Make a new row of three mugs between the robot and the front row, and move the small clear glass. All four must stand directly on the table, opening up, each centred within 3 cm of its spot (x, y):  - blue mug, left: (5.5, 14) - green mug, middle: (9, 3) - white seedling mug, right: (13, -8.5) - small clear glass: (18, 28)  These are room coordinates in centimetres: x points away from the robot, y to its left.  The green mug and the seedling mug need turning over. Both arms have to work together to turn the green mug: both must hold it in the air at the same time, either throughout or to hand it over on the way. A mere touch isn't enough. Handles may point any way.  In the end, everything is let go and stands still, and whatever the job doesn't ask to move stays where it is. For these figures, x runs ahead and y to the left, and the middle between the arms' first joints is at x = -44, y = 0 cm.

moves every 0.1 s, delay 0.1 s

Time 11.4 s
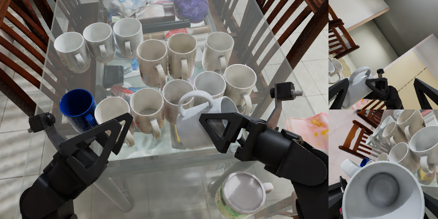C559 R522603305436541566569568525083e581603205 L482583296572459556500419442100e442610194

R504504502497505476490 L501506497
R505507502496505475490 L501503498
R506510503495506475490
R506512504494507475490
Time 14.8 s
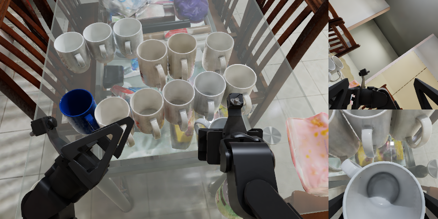C559 R532630308502581558600500497090e576595220 L482584295572460556499418443100e442611193

R501497503
R501495504
R501495504
R501496503
R501489502
R501481503
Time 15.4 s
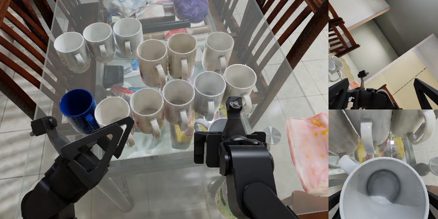C559 R531631307502582557600500497099e576595219 L482584295572460556499418443100e442611193

R500459497504501500500
R501439492507503499500
R499444473513507498500
R500458457518513497500
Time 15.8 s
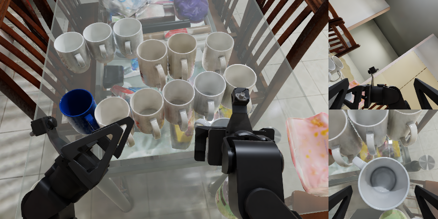C559 R532616304508579560599498490099e577595219 L482584295572460556499418443100e442611193

R494493437517513498500
R493521427515513498500
R492529431511513499500
R490523439510512499500e467534431
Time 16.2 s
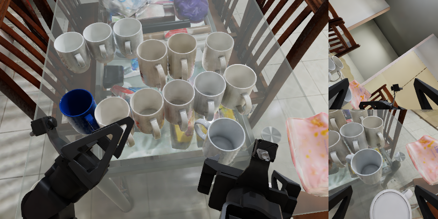C559 R535612282530559575594497465099e574604206 L482584295572460556499418443100e442611193

R494512462507508500500e473522449
R496514476500504503500
R502502494
R503499499
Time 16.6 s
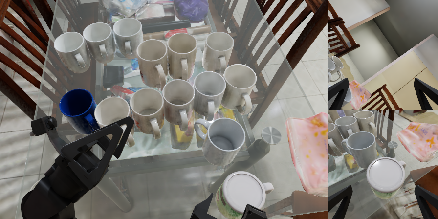C559 R531617268537552577590500457099e564612189 L482584295572460556499418443100e442611193

R503499499
R502499499
R502499500
R502499500
R503499500
R502500500
R502500500
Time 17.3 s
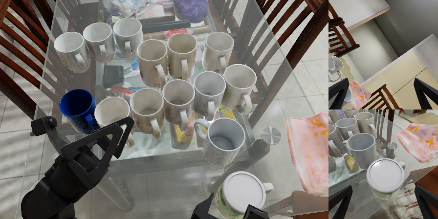C559 R531616268537551577590500456099e565612189 L482584295572460556499418443100e442611193

hold
hold
R504505504
R506510509
R511518517
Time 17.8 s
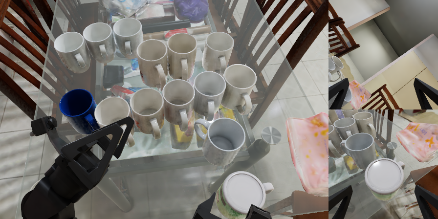C559 R532617268537552577590501456099e566612189 L482584295572460556499418443100e442611193

R511524524e503498507
R511522521501500496500e497501499
R509523512498503499500
R500520505497501500500
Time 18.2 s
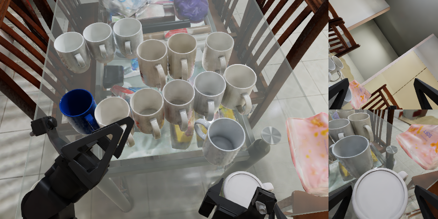C559 R538624277538548579590501456099e569611191 L482584295572460556499418443100e442611193

R498514504
R497508502
R497506501
R495504500e492502495
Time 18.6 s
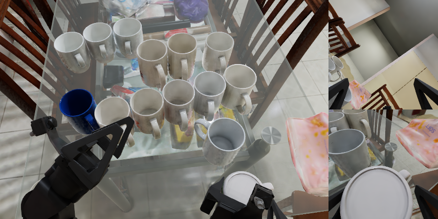C559 R539627278539549578589500455099e568611191 L482584295572460556499418443100e442611193

R496505499e492502495
R496506497
R496507496
R496505497498500500460
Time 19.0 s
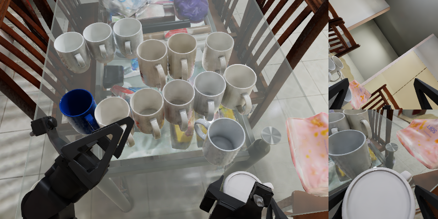C559 R539627279539549578590500455099e567611191 L482584295572460556499418443100e442611193

R497502499499500500460
R499501500500500500460
R500501500500500500460
R500501499500500500460
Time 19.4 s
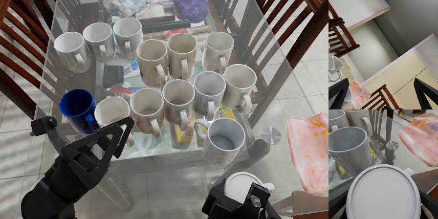C559 R538628278538550578590500456081e566612190 L482584295572460556499418443100e442611193

R500502499499500500460
R500494499
R500487500
R498461504502498503490
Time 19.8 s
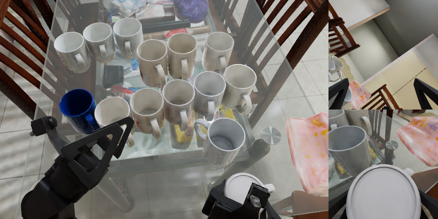C559 R538628278539552576589499455081e567611191 L482584295572460556499418443100e442611193

R496438507505496505490
R491420517514493511490e508493518
R488417524519491518490e506492520
R486438521518490522490
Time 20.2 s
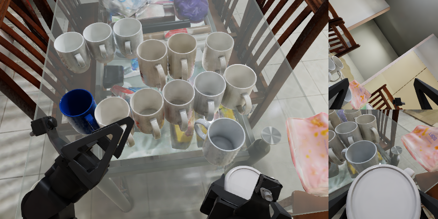C559 R534613278528554579592509461081e568610193 L482584295572460556499418443100e442611193

R486454519519489522490
R490463517518489521490
R493467515517490521490
R493472512516491521490
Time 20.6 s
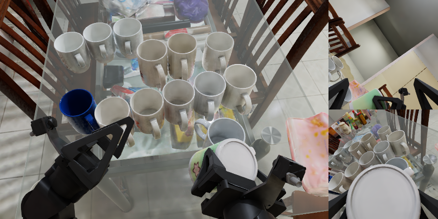C559 R525600286497540592588544484081e570610193 L482584295572460556499418443100e442611193

R492473513515491522490
R492472515515490521490
R490474516515490521490
R490478517514491521490
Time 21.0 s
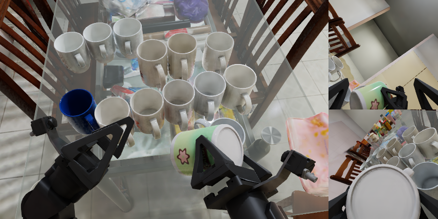C559 R519594291472516595570571509081e570612186 L482584295572460556499418443100e442611193

R489481516512491520490
R487482517512490520490
R487479519514490520490
R487476522514490520490
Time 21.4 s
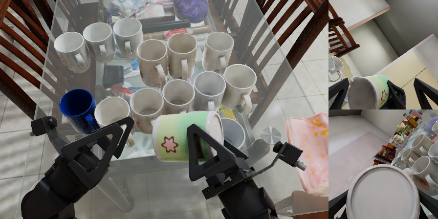C559 R512589295456489589542585532081e569612187 L482584295572460556499418443100e442611193

R487475522514490521490
R487478520513491519490
R487482520511491516490
R492485516507495510490e498488530
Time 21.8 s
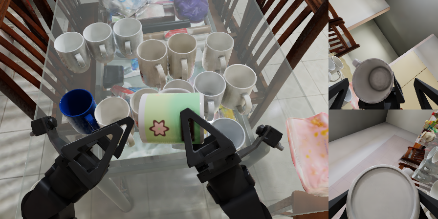C559 R506583300450459577510585551081e566610196 L482584295572460556499418443100e442611193

R495487512504498505490e503490523
R496485503505497501490
R501485503504499500490
R504483504504500500490
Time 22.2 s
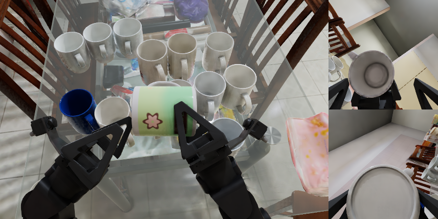C559 R503584303451455574501585553081e564608202 L482584295572460556499418443100e442611193

R504481503505500500490
R503480503505500500490
R502483502504500500490
R501488500
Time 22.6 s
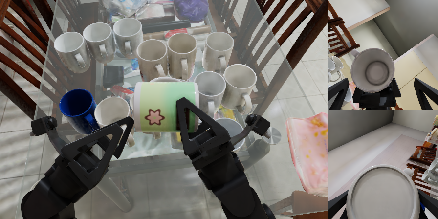C559 R504582304451453574502584555081e565607203 L482584295572460556499418443100e442611193

R500494498
R501497499
R500498500
hold
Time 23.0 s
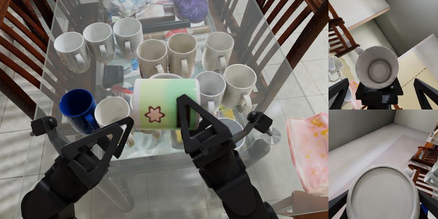C559 R504580304451452573502583556081e565607203 L482584295572460556499418443100e442611193

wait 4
L503499502
L507497504
L516493510
L523489516
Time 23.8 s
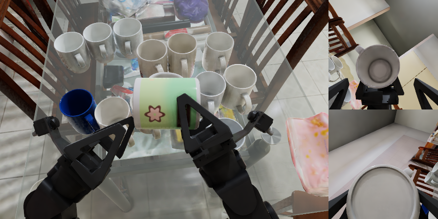C559 R504579304451452573502583556081e565607203 L484584295572460557499418443100e443611193

L525486519
L523487521
L515496517e500493519
L510499513e496494515
